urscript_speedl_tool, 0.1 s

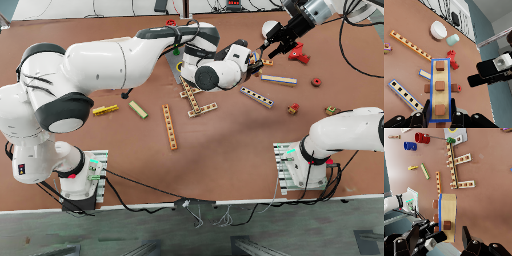R 283 654 595, -67 70 -25, 71 70 7, 67. L 242 695 548, 60 57 56, 70 -71 -1, 32. Camera 1030, -1 92 39, 100 1 0

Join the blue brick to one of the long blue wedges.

speedl(in_tool([0.000, 0.000, 0.000, 0.00, 0.00, 0.00]), a=5) # right
rq_move(65) # right
speedl(in_tool([0.001, -0.004, 0.001, 0.00, 0.00, 0.00]), a=5) # left
rq_move(255) # left
